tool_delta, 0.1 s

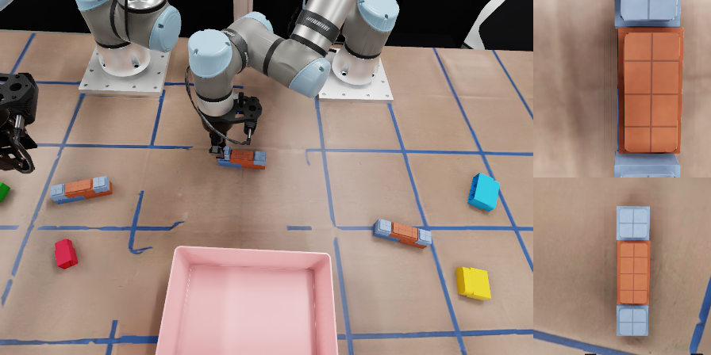R -446 534 336, 0 100 0, 26 0 -97, 50. L -79 664 457, 0 100 -1, -6 -1 -100, 31. Camera 714, 5 87 49, 100 -6 0

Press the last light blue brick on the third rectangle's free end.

R500500500500500500500 L501500506500500500469
